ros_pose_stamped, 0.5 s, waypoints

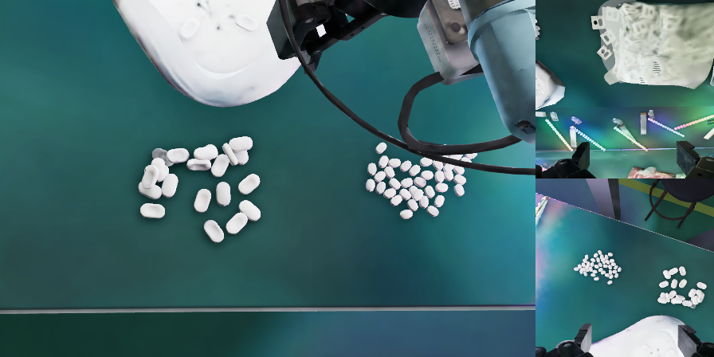R 361 -81 205, 0 0 -100, -32 95 0, 88. L 371 362 418, 47 0 -88, -1 100 0, 87. Camera 96 41 790, 27 -8 -96, 0 -100 9
right_pose: {position: {x: 0.3605, y: -0.0808, z: 0.2051}, orientation: {x: 0.162, y: -0.987, z: 0.002, w: 0.001}}
right_gripper: {position: 0.0876}
left_pose: {position: {x: 0.3713, y: 0.3618, z: 0.4183}, orientation: {x: -0.004, y: 0.971, z: -0.001, w: 0.241}}
left_gripper: {position: 0.0871}

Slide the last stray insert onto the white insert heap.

finished: true
